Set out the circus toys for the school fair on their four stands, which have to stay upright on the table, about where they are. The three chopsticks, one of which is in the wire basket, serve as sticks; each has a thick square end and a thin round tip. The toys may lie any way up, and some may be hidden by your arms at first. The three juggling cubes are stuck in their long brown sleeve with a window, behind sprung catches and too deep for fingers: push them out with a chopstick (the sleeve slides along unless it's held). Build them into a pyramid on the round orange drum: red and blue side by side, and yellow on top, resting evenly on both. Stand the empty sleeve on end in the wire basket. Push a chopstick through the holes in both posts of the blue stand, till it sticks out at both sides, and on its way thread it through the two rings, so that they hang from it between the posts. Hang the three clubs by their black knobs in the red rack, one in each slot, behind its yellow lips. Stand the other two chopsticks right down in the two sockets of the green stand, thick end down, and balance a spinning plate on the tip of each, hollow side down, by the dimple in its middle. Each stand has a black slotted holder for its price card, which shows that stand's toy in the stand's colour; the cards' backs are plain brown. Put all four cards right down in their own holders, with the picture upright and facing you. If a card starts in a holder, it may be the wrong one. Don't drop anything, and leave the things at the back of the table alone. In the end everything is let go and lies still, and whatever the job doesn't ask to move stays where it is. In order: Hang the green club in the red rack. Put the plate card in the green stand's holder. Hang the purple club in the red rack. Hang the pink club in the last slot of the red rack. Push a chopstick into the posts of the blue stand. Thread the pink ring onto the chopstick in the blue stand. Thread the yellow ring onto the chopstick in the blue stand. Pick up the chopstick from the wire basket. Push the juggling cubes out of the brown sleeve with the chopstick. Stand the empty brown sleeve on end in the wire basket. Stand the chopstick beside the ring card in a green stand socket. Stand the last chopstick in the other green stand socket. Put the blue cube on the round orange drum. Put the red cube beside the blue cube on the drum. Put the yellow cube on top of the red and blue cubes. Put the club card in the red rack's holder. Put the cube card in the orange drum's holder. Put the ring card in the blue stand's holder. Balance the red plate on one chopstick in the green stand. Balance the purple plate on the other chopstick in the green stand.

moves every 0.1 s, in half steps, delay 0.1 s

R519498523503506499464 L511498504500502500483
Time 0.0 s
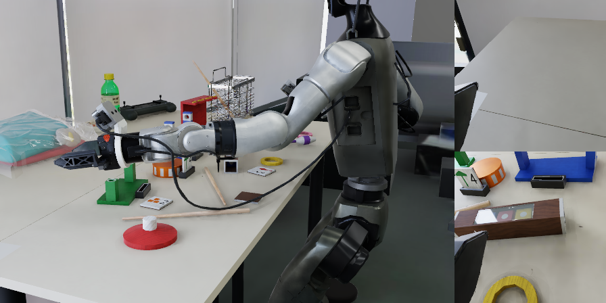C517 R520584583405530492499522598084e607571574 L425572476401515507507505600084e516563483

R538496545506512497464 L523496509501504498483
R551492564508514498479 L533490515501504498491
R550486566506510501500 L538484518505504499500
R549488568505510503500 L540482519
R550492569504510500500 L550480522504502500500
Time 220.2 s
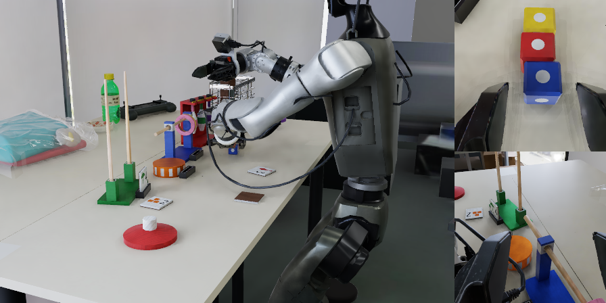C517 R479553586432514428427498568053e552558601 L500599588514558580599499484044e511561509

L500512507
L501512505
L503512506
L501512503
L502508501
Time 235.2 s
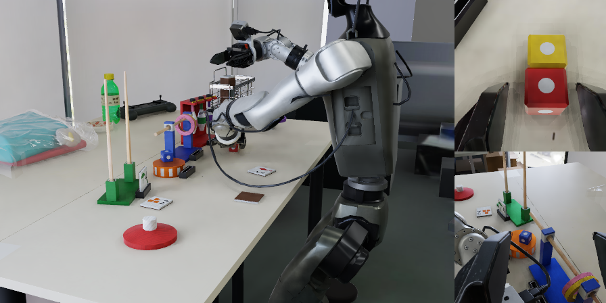C517 R491545595432514428427498568053e561552609 L501601597514559580599500483044e514560520

hold
hold
hold
L501502498500502500471
L500502500500502500471
L500500500502500501484
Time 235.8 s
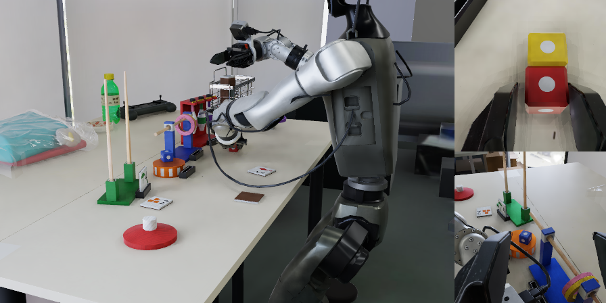C517 R491545595432514428427498568053e561552609 L501601597514559579598500482027e514560520

L498500499500500500492
L502500501501500498492
L499504497499500497492
hold
hold
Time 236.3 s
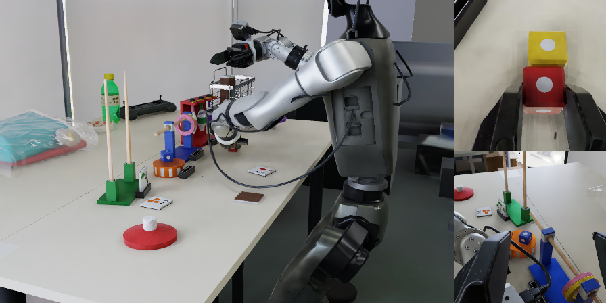C517 R491545595432514428427498568053e561552609 L501601597515559580598500482024e514560520

hold
L500494500
L500488500
L502480501
L499474502
L499472502
L501472503503498499490
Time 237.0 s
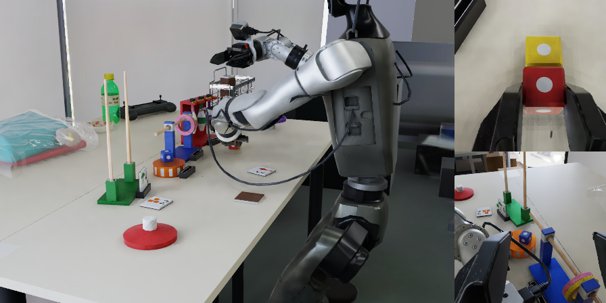C517 R491545595432514428427498568053e561552609 L501599596515560579598500481024e513559519

L499476502502496501490
L497476501503494499490
L494478499503494499490
L493478496503494499490
L489476491503494499490
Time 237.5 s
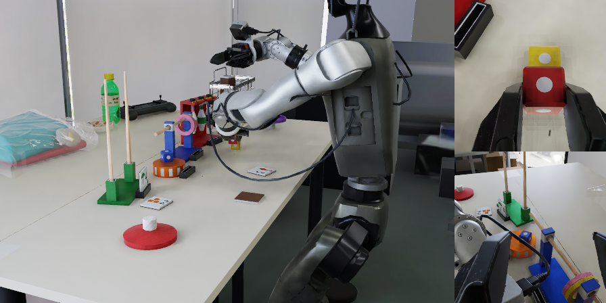C517 R491545595432514428427498568053e561552609 L501595596513560579599500484024e512558517

L486474487503494499490
L479470476503492499490
L472466468503490499490
L461464456503488499490
L459466451502488497490
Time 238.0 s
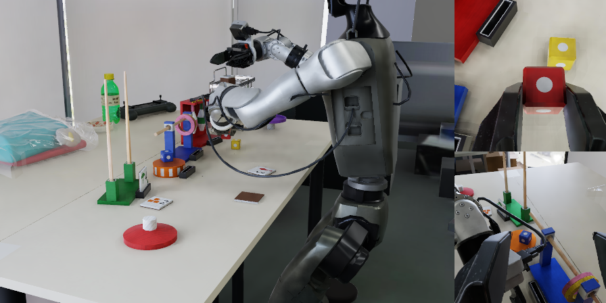C517 R491545595432514428427498568053e561552609 L495590590507560580599502490024e509557511

L461470452504488498490
L462472450504490498490
L457474447504490498490
L451474441504488498490
L468480463504492498490
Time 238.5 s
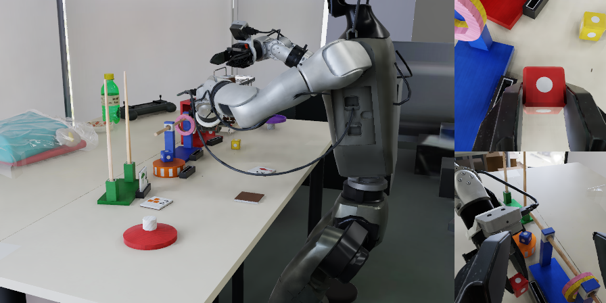C517 R491545595432514428427498568053e561552609 L485586577500560580600501499024e507554501

L468482463505492499490
L460484454505490499490
L447482439504486500490
L465484461504490500490
L464488458504488500490
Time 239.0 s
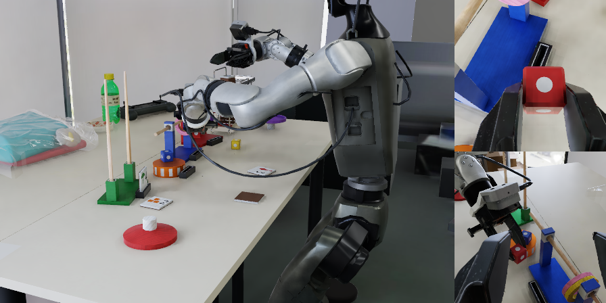C517 R491545595432514428427498568053e561552609 L477584566494560580600501506024e507552493

L458492448503486499490
L447494437503482499490
L462492457504488500490
L469496461504486500490
L473500463504484500490
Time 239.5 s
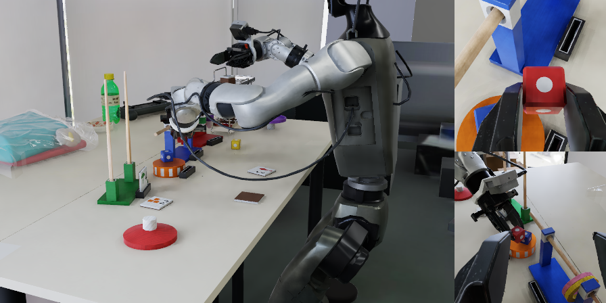C517 R491545595432514428427498568053e561552609 L470584556488560579599500515024e508551488

L472502461504482500490
L476498470503484502490
L478496474503486502490
L483494478503488502490
L483494481503490502490
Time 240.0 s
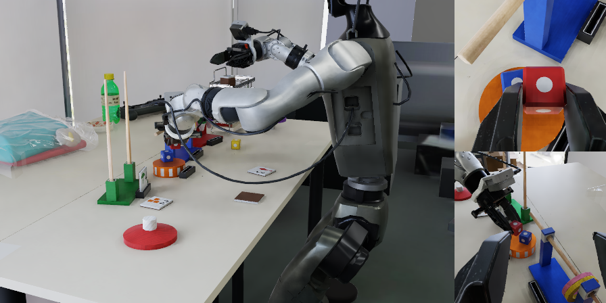C517 R491545595432514428427498568053e561552609 L466586549480560577597500525024e510552484

L487496483503486502490
L488500484503478502490
L491500483503474502490
L492498486503476502490
L493492489503486502490
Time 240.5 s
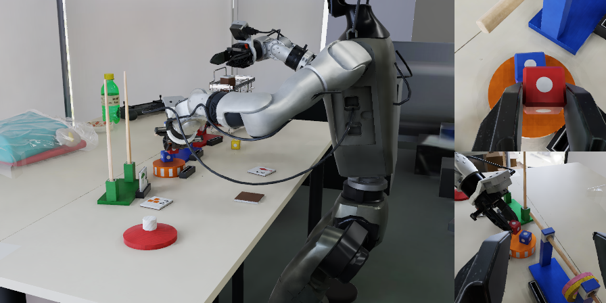C517 R491545595432514428427498568053e561552609 L465588546471560575593500536024e511554481

L492490493502492501490
L492492493
L492494493
L493490496
L493492496
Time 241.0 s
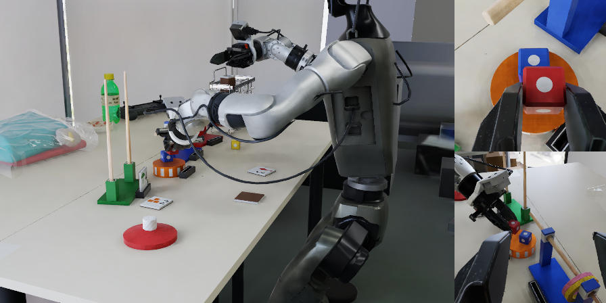C517 R491545595432514428427498568053e561552609 L465588546468560574592500540024e512554481

L495494497
L497496498
hold
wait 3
L498512499
L497522501
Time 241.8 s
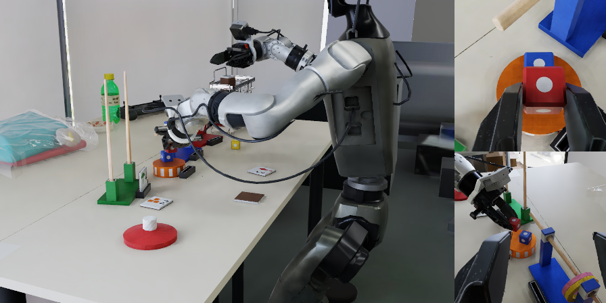C517 R491545595432514428427498568053e561552609 L464587545467559574591500541024e512554480

L497528501
L501528503
L501524503
L501522503
L501520503
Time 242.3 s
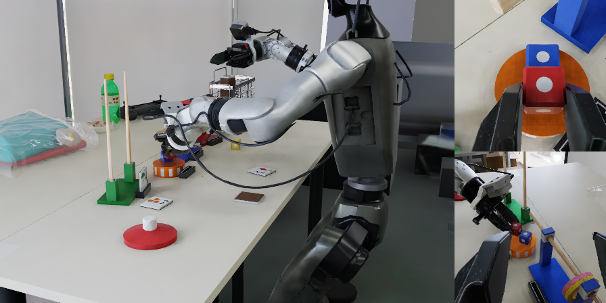C517 R491545595432514428427498568053e561552609 L463591546466558574591500542024e513556482

L500520504
L500520504
L501514503
L502508501
L503506502
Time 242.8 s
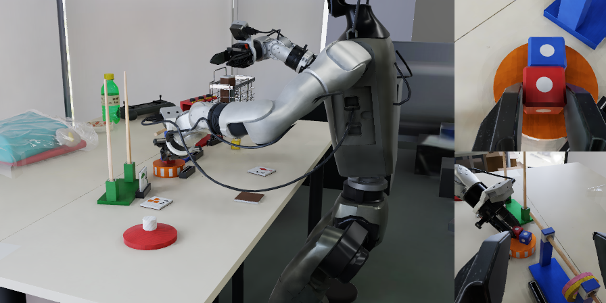C517 R491545595432514428427498568053e561552609 L463594546466558574591500542024e513557483

L503506502
L503506502
L503504502
hold
L502502501500502500514
L502500501500502500512
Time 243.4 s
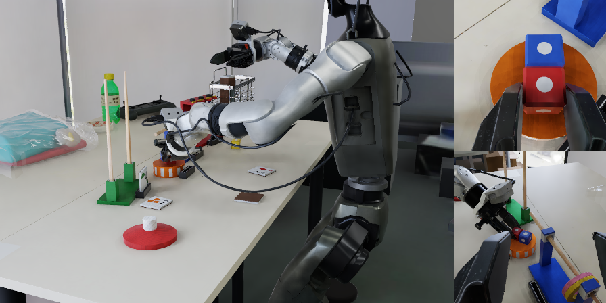C517 R491545595432514428427498568053e561552609 L463594546467559574591500541025e513558483

L500500500500502500507
hold
hold
hold
hold
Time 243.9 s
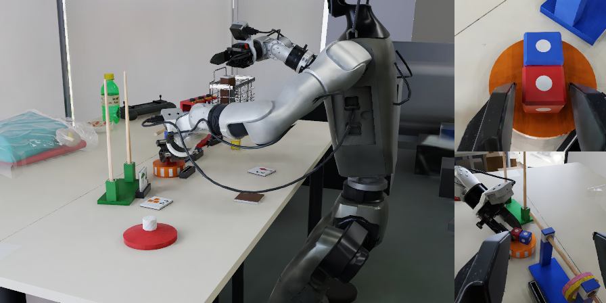C517 R491545595432514428427498568053e562553609 L463595546467559574591500540034e513557483

R503514502502514492491 L503490495
R507526504504526486491 L504484489
R519542504506534482500 L509476484
R523554504507534483500 L509474480
R517534503506522490500 L508482486
R514534504504520493500 L510478483
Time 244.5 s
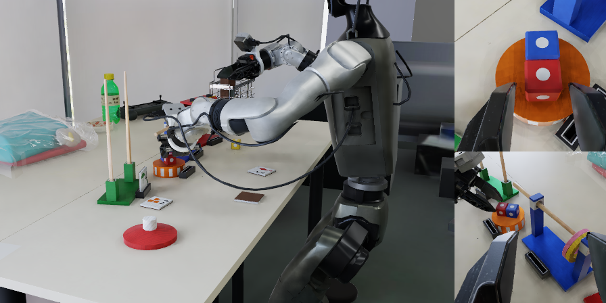C517 R494556597421526444443503582044e571557608 L464591543467559574592501539034e513555479

R518550508503524490500 L513470473
R523558509504524489500 L513466470
R523554509506524490500 L508476486
R523560509504526489500 L504490498
R523562511504526489500
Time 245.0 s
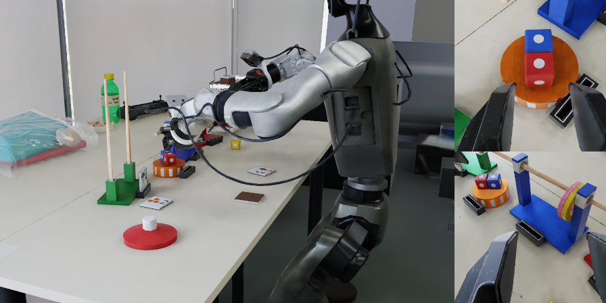C517 R499568598416535459458505591044e579562605 L466586539468559574592501539034e515552475

R522564513507528488500
R523568516510528487500
R523564511508526486500
R522556510508524486500
R519548507507520488500
